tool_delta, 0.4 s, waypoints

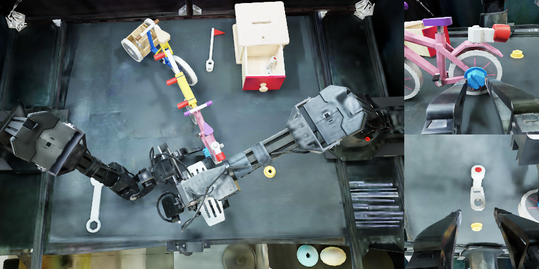R 39 852 111, 32 94 13, -36 0 93, 45. L -4 871 218, 89 1 45, 45 7 -89, 24. Camera 914, -1 95 30, 100 1 0

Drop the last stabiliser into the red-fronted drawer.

R501503503500500501501 L500500500500500500476
